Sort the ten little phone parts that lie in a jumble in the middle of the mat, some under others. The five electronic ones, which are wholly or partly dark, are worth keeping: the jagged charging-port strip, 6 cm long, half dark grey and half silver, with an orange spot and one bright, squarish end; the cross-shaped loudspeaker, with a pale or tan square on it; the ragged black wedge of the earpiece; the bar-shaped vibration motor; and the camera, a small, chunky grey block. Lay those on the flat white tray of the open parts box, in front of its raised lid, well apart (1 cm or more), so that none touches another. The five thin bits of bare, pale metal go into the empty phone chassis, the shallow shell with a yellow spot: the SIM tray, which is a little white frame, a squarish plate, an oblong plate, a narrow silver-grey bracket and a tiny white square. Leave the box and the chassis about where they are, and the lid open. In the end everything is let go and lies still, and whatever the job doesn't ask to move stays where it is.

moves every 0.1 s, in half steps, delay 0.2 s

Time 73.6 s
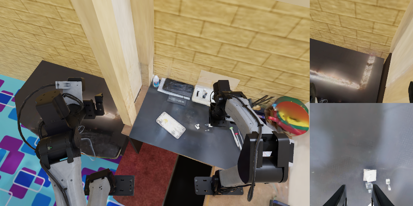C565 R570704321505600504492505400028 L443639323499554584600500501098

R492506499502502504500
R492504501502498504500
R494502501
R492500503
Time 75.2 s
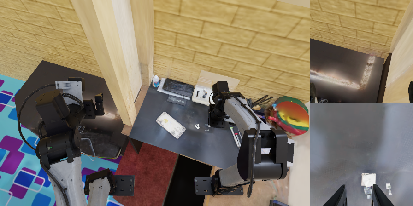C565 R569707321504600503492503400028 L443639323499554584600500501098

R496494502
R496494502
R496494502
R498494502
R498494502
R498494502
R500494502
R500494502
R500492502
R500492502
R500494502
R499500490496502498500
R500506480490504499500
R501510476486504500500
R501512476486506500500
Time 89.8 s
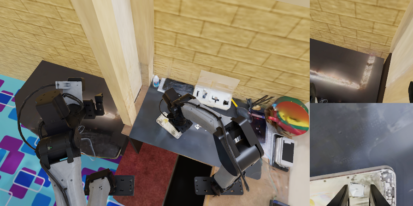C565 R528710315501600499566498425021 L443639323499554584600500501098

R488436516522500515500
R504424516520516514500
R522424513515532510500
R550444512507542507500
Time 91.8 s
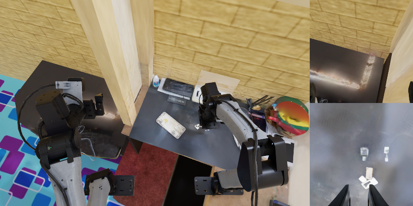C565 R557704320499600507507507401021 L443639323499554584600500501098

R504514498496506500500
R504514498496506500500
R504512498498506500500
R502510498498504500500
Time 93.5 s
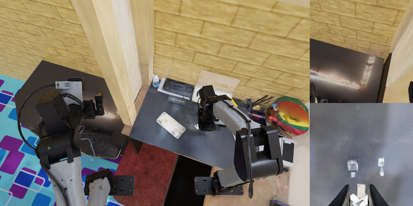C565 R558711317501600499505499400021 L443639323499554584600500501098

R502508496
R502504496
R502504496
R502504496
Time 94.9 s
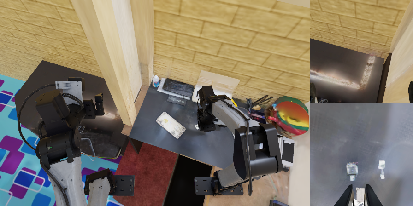C565 R558712317501600498505498400012 L443639323499554584600500501098

R501504494496502500495
R501504494496502500495
R501504494496502500495
R501504494496504500506
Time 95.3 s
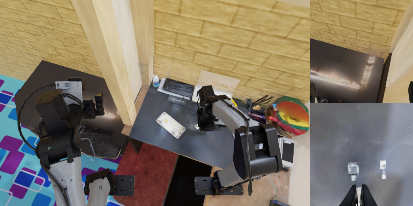C565 R558712318501600499505499400007 L443639323499554584600500501098

R501504494
R501504494
R501504494
R501504494
R502504496
R502504496
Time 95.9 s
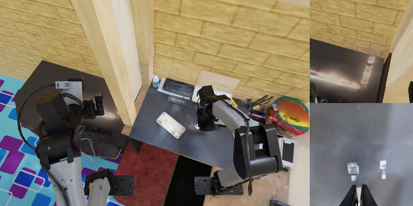C565 R558712318501600499505499400007 L443639323499554584600500501098

R502504496
R502504496
R499474506510500501500
R498442518525500503500
R480426519523484503500
R462420519516468502500
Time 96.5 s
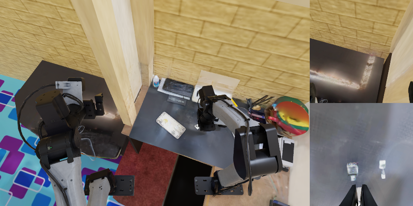C565 R558711317500600499504499400007 L443639323499554584600500501098

R436438522510458501500
R415448532512454501500
R419460528510460501500
R418474524506462499500
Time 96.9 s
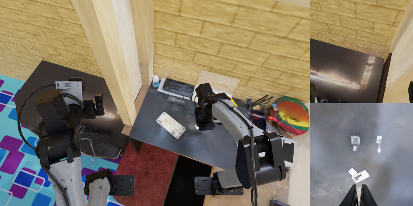C565 R550703317500600502519502402007 L443639323499554584600500501098

R414480523504462500500
R416482522506462501500
R416488522506460501500
R418490520504458502500
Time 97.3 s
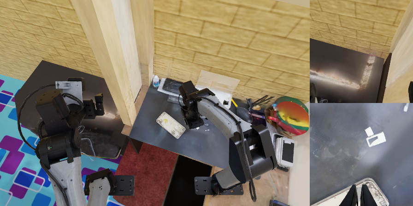C565 R537703318500600500537500407007 L443639323499554584600500501098

R430490519504464502500
R442498517504462502500
R450500518504460503500
R456502517504462503500
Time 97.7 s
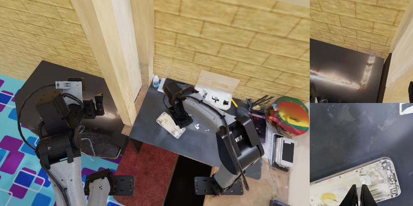C565 R528704318502600498551497414007 L443639323499554584600500501098

R464502517507470505500
R470502518509478505500
R476500517509484507500
R479502511507486505500
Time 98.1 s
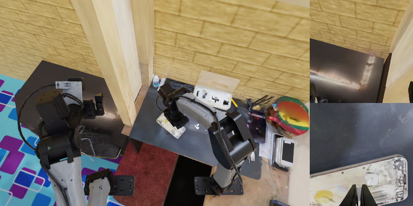C565 R524708318503600496562495422007 L443639323499554584600500501098

R485506508504488503500
R488510503502490502500
R492510501502494502500
R494506503
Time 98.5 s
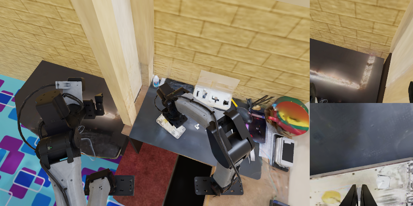C565 R523709320502600498564497424007 L443639323499554584600500501098

R494500503
R492498503
R492498503
R492498503
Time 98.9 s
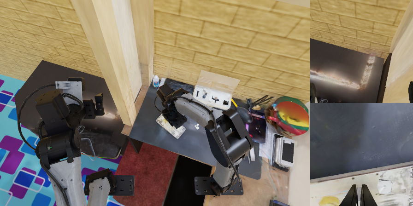C565 R523711320502600498565497424007 L443639323499554584600500501098

R492498503
R492496503
R492496503
R494496501
R494496501
R494496501
R494496503
R494496503
R494496501
R494496501
R494496501
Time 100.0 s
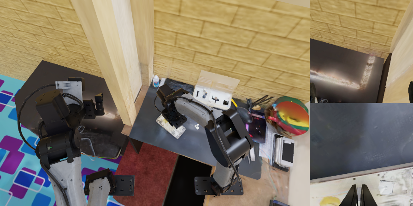C565 R523711320501600498565498424007 L443639323499554584600500501098

R494496501
R494496501
R496496500
R496496500
hold
R498496502
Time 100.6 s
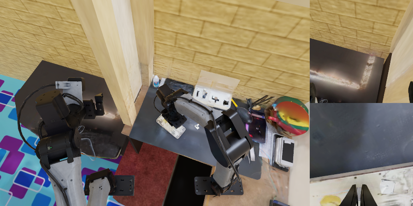C565 R522711320501600498566498425007 L443639323499554584600500501098

R498496502
R498496502
R498496502
R498496502
R498496502502502502514
R498494502502502502510
R498492502
R498490502
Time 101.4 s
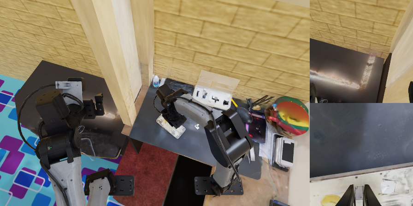C565 R522711320501600499566499425018 L443639323499554584600500501098

R495462509511502507500
R490436513520502514500
R515422510520514512500
R542424501513528508500
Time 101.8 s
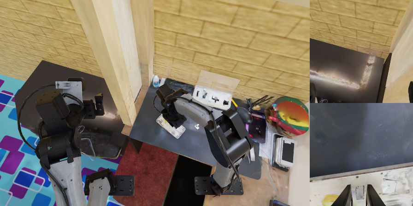C565 R522710321500600500566500425017 L443639323499554584600500501098

R572448493506534503500
R590470491502536502500
R595478488502534500500
R567482490502524500500
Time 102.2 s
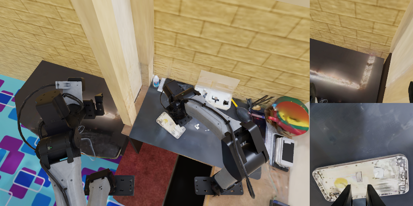C565 R527700321496600508559509420017 L443639323499554584600500501098

R565484490502524500500
R575490489502526500500
R591492487502530500500
R569490490504522500500
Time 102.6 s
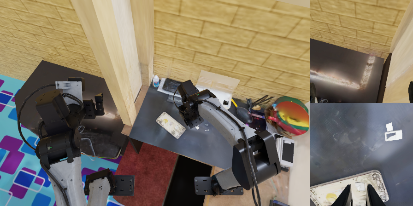C565 R539698319497600508548509413017 L443639323499554584600500501098

R567494488504520500500
R575500487502522500500
R577500489502524500500
R566508492504526502500
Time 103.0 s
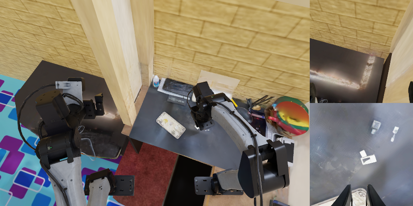C565 R551699317498600508536508407017 L443639323499554584600500501098

R551512492506526501500
R543514491504524502500
R527516491500518500500
R516516496498514500500
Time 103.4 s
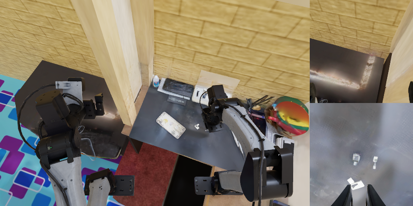C565 R562701316499600509523509403017 L443639323499554584600500501098

R509518495496512500500
R509520495496512500500
R509518493494510501500
R507516495494510501500
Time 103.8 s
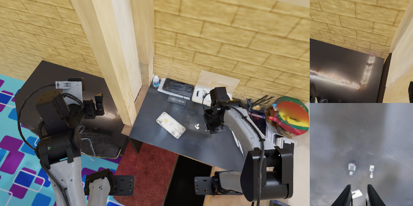C565 R564704315499600509520509402017 L443639323499554584600500501098

R507518495494510499500
R507518495496508498500
R505516493496506498500
R503514494496504498500
